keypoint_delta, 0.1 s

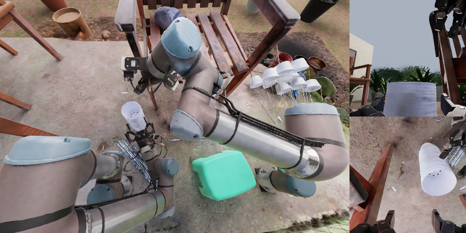R -136 407 315, -53 81 24, -42 0 -91, 60. L -196 575 211, -40 -31 86, 90 2 43, 88. Camera 844, 2 93 38, 100 -3 0

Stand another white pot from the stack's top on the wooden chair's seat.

R430580462496500493503500500 L500500500
